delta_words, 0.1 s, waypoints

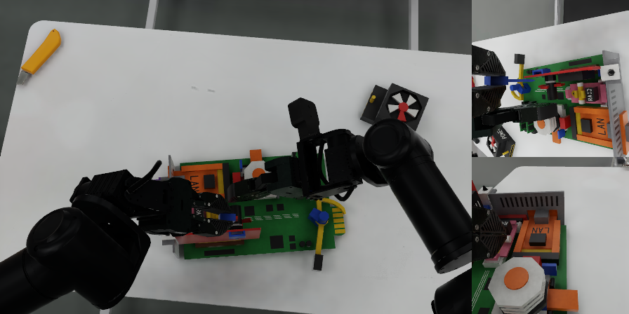R -4 1070 269, -71 70 -6, 70 72 5, 0. L -24 936 197, 59 81 5, 1 -7 100, 12. Camera 1158, 0 95 31, 100 0 0

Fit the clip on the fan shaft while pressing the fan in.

R right 5 down 3 away 1 tipright 1 L right 13 down 6 near 7 tipnear 3 ccw 4 tipright 7 close 12
